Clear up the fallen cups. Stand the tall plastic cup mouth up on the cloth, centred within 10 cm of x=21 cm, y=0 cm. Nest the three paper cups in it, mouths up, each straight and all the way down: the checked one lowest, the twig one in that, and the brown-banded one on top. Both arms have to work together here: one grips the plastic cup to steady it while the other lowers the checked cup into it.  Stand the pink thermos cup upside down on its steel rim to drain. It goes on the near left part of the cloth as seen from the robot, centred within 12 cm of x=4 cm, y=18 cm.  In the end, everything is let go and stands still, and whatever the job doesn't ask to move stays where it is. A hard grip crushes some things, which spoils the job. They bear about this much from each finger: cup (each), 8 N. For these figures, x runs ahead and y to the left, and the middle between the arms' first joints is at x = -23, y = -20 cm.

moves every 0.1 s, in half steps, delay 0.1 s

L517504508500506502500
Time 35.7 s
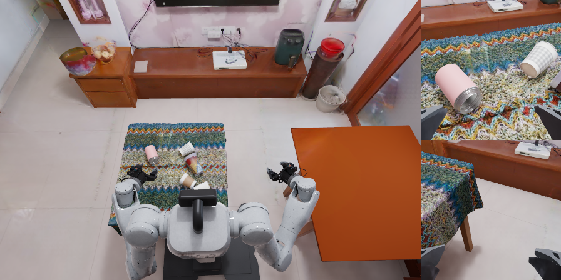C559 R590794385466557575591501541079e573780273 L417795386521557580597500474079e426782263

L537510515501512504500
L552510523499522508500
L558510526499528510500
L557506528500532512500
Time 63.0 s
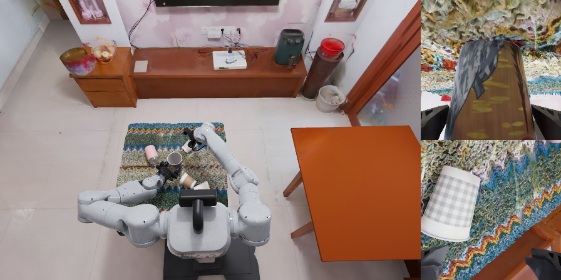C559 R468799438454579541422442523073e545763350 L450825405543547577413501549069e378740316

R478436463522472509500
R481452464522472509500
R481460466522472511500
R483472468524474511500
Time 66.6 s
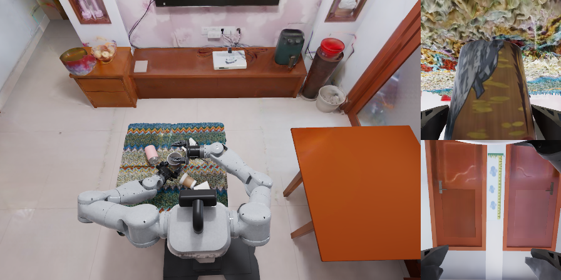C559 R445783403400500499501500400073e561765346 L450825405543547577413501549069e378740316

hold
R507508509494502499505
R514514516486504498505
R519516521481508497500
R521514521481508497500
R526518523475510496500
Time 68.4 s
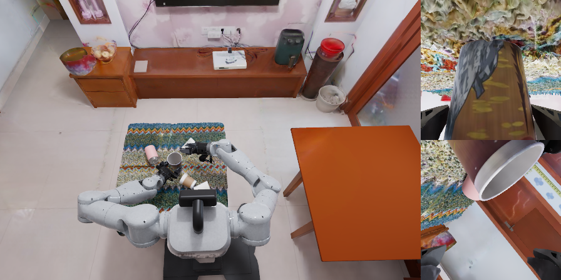C559 R461796418408533523460433437077e569766341 L450825405543547577413501549069e378740316

R516510516472520488500
R514508514472520488500
R514508514472520488500
R512508514474522490500
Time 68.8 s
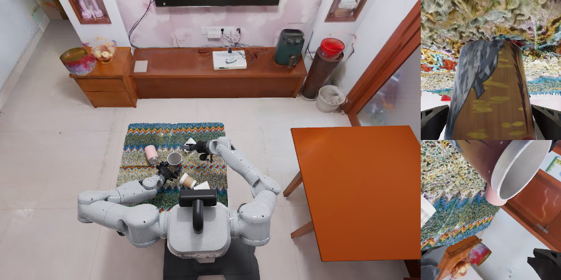C559 R465800422417548528445427460077e568767341 L450825405543547577413501549069e378740316

R512510514474524490500e493496509
R512512512476524487500e494492513
R516510516478524485500
R513508516478526489500
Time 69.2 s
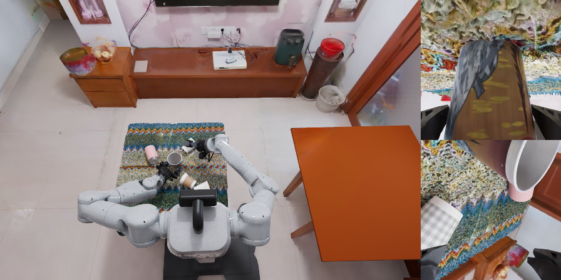C559 R469804425428562532432428486077e565767342 L450825405543547577413501549069e378740316

R511506519478526491500
R511508517478526491500
R513510520480528489500
R513512518482528490500
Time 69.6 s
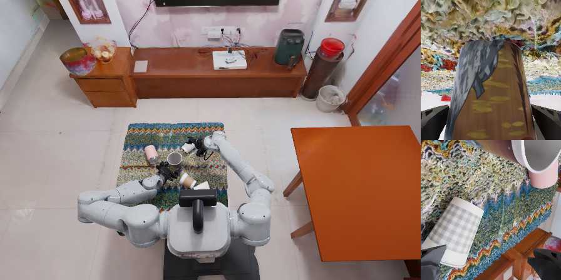C559 R472807429441573535426434511077e560767344 L450825405543547577413501549069e378740316

R511510517483528492500
R511512517483526494500
R509512517485524496500
R511516519485526496500
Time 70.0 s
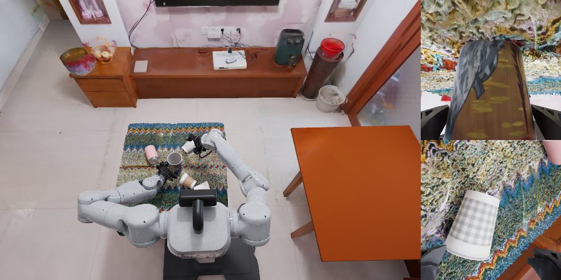C559 R475810432452580536427441533077e554766346 L450825405543547577413501549069e378740316

R509516517487524496500
R506514513489518496500
R504512512492516497500
R502510512492514499500
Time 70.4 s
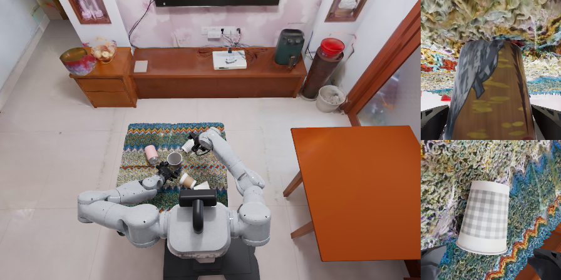C559 R477813435460584536431446548077e549765348 L450825405543547577413501549069e378740316

R501510508494510499500
R501508506496508499500
R501506506496508499500
R501506506494508501500
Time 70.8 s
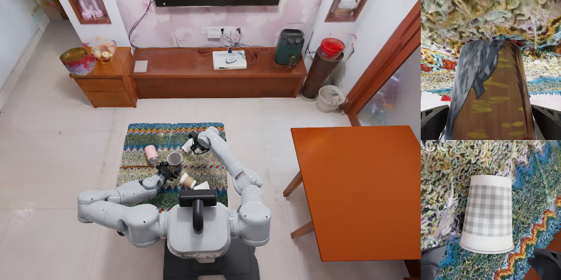C559 R477815436463586535434449555077e546765349 L450825405543547577413501549069e378740316

R501506506496508501500
R501506504496506501500
hold
hold
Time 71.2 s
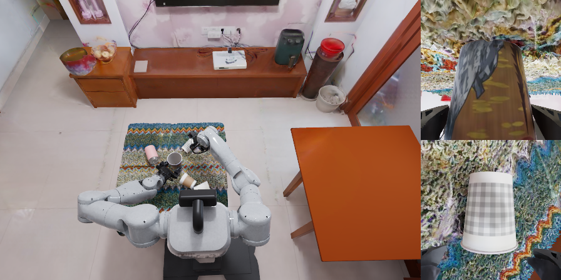C559 R477817437464587535436450558077e544764350 L450825405543547577413501549069e378740316

hold
hold
R490522512500500500495
R481542521500500500495
R488536512
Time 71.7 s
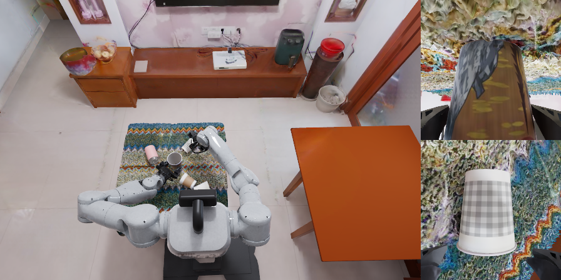C559 R475820439464586535437450559074e542763350 L450825405543547577413501549069e378740316

R491530509
R488530514
R489530510
R491524507
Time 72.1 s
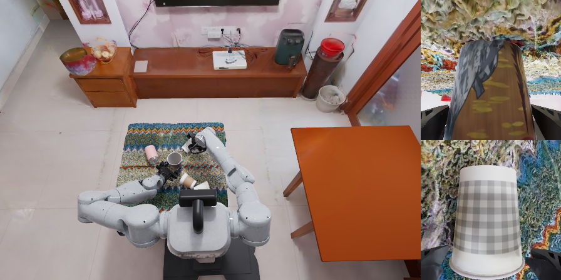C559 R473826442464587535437450559073e537761352 L450825405543547577413501549069e378740316

R493520507
R495516505
R497512505
R497510505
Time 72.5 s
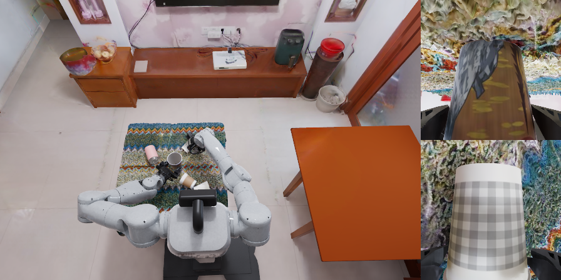C559 R471829443464587535437450559073e533759353 L450825405543547577413501549069e378740316

R497508505
R499508504
R499510504
R498508502
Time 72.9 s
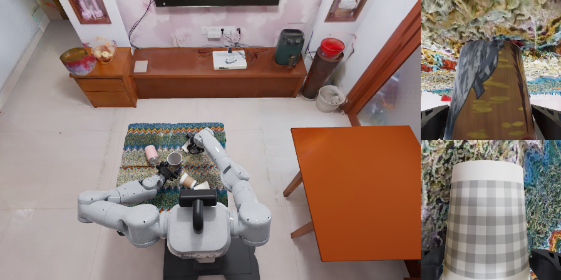C559 R471831444464587535437450559073e531757353 L450825405543547577413501549069e378740316

R498504500500498498494
R500502500500498498494
hold
hold
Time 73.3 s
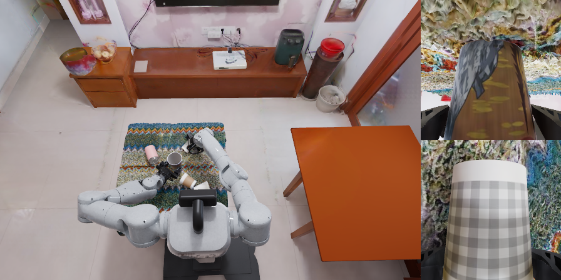C559 R471832444464587534436451559068e530757353 L450825405543547577413501549069e378740316

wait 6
R500500500500500500505
R500500500500500500505
hold
hold
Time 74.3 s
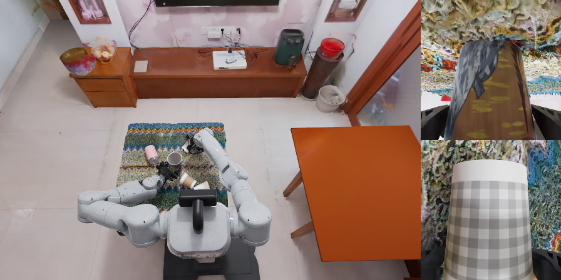C559 R471832444465587534436451559072e530757353 L450825405543547577413501549069e378740316

hold
hold
R500500500500500500493
R500500500500500500493
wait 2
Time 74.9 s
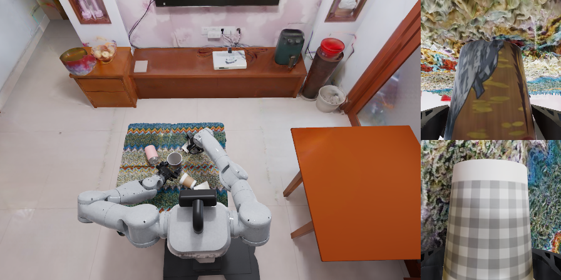C559 R471832444465587534436451559068e530757353 L450825405543547577413501549069e378740316

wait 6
R500494500
R502488500
R502482500
R506482497
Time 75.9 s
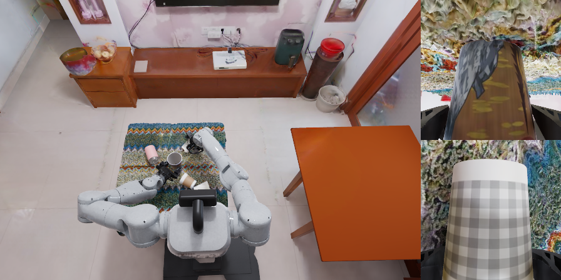C559 R471829444465587534435451558068e531757353 L450825405543547577413501549069e378740316

R504488497
hold
R502502498
R502504498
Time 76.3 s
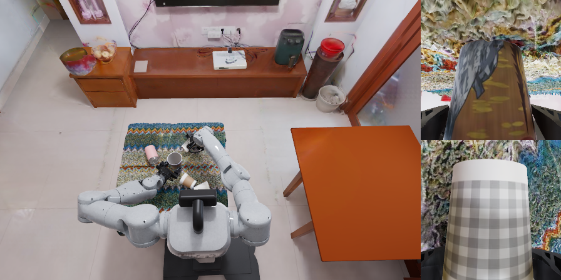C559 R471828443465587534435451558068e532757353 L450825405543547577413501549069e378740316

R502504498
hold
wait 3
R504476497
R505452495
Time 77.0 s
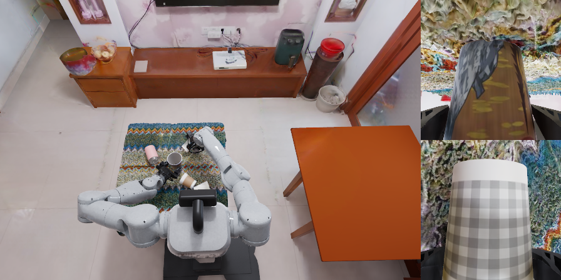C559 R471827443465587534435452559068e534758353 L450825405543547577413501549069e378740316

R493418491511488506500
R479396483520476511500
R472404478524472511500
R468418476524472511500
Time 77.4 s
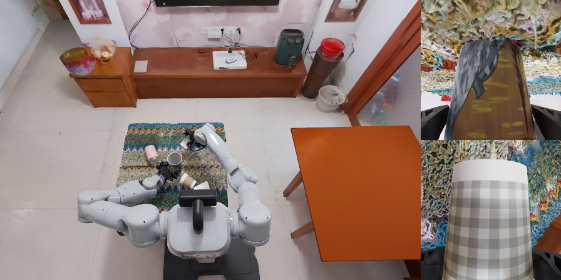C559 R468808440455581538432442544068e543762351 L450825405543547577413501549069e378740316

R466436473524472511500
R468446474524472513500
R472458474526472510500
R476466475526474510500
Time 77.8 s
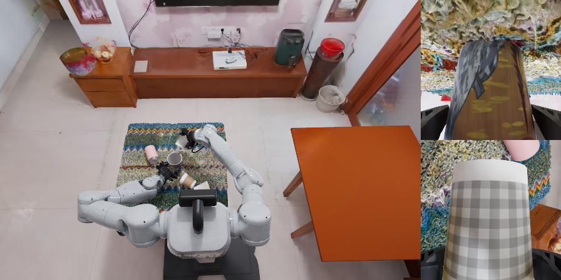C559 R461795435440569541431430518068e550764349 L450825405543547577413501549069e378740316

R476472473526474510500
R478474475527476508500
R480478475529476508500
R480482473529476508500
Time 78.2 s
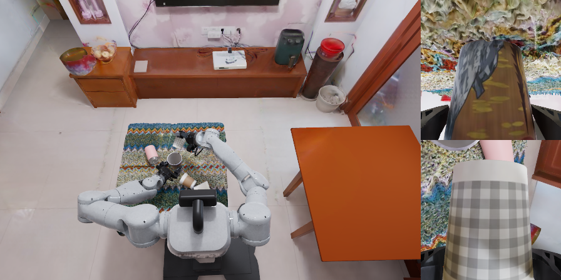C559 R456788431428555542436424490068e556766346 L450825405543547577413501549069e378740316

R484486474527476506500
R484486474527476506500
R487488478529480506500
R486494476527480504500
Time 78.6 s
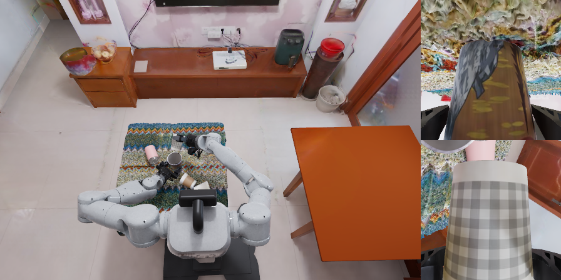C559 R453784426418541540444425464068e562766344 L450825405543547577413501549069e378740316

R486494476527478504500
R489492477531478504500
R491492479531480504500
R489494477531480504500
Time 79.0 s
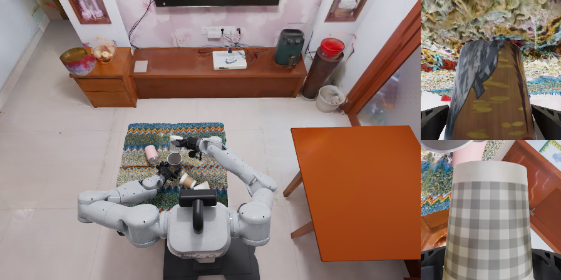C559 R450782421411529534455434440068e565765344 L450825405543547577413501549069e378740316

R491496477533480501500
R491496477533478501500
R493498477533478501500
R493500479532480499500
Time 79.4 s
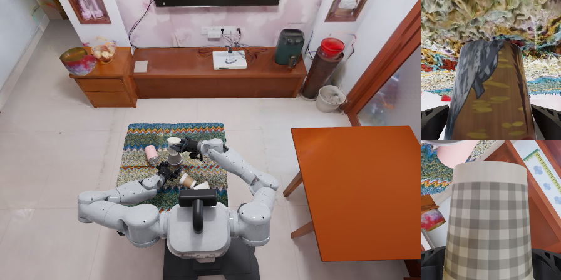C559 R448780416405519526468450420068e567763344 L450825405543547577413501549069e378740316

R495502477530480500500
R494500475532480499500
R495506477530480500500
R495506477528480500500
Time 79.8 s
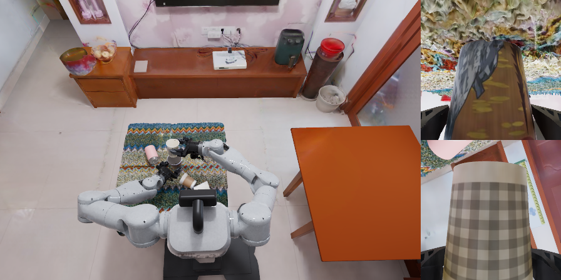C559 R447779410402513515481470406068e567762346 L450825405543547577413501549069e378740316

R496512474530480498500
R496514472528482498500
R495512482518488497500
R496514488512490498500
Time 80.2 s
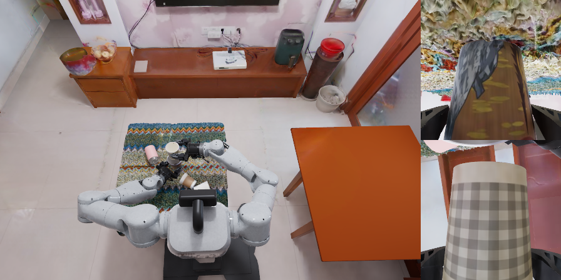C559 R446782406401512506492488401068e566761347 L450825405543547577413501549069e378740316

R497514490512492500500
R499518492510494499500
R497514492508494499500
R497514494506494499500
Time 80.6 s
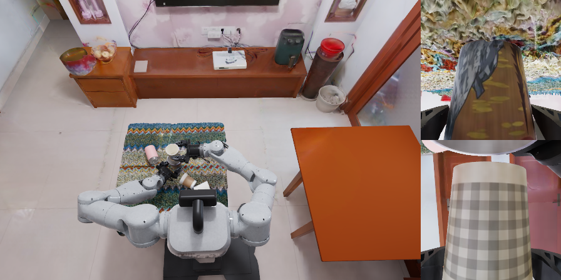C559 R446784404401511503497495400068e565760348 L450825405543547577413501549069e378740316

R497512494506494499500
R499510496506496497500
R497510494506496497500
R497506496506496499500
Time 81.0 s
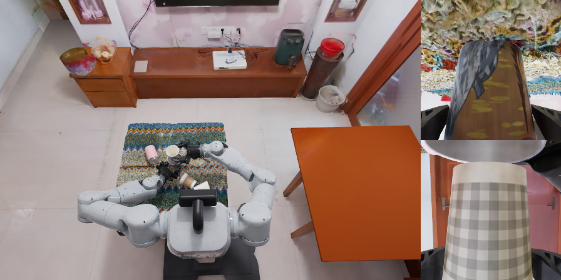C559 R446786403401512500500499400068e564761348 L450825405543547577413501549069e378740316

R498504498
hold
hold
hold
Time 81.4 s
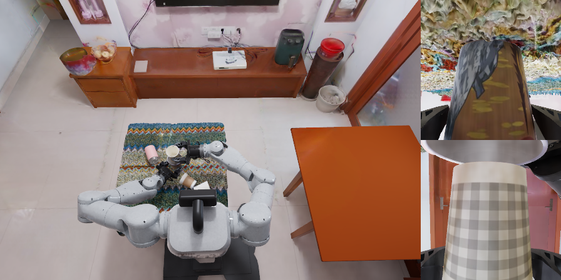C559 R446787403401512499501500400068e563761348 L450825405543547577413501549069e378740316

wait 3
R500526498
R500548498
R500550498
R500542498
R500534498
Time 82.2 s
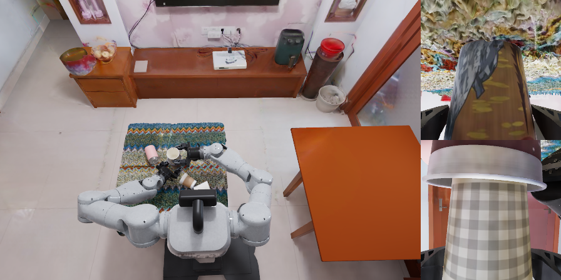C559 R446794403401512499501501400068e560762348 L450825405543547577413501549069e378740316

R499532496
R500526498
R500520498
R500518498
